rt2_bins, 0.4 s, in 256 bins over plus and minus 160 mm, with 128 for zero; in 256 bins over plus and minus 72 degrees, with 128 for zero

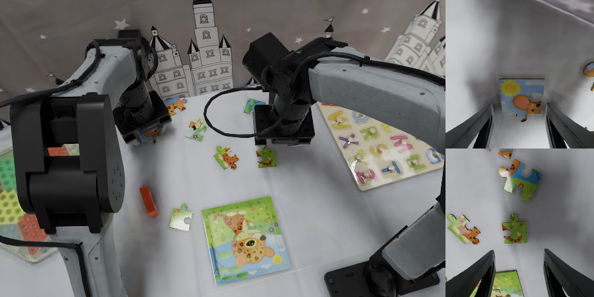R 290 -113 72, 7 3 -100, -21 -98 -5, 53. L 403 135 14, -3 1 -100, 30 -95 -1, 56. Camera 7 67 684, 43 -11 -90, -25 -97 0

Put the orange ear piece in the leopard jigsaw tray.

0 160 108 137 128 132 75 114 128 128 128 128 128 128 109
